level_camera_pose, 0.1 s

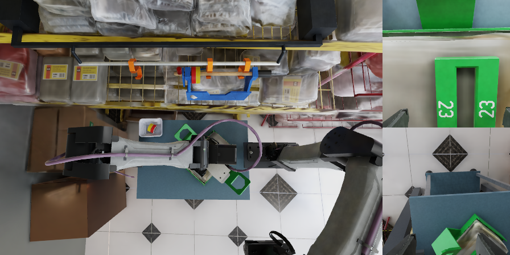R 159 540 -254, -12 98 -19, -99 -11 3, 43. L 52 722 -27, 18 97 -13, -66 3 -75, 67. Camera 775, -2 99 13, 100 2 0
R540635186488598481401489503043 L513680243518597487434503425067

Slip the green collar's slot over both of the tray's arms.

R540635186489598482401489503044 L511684243515598487434500425066
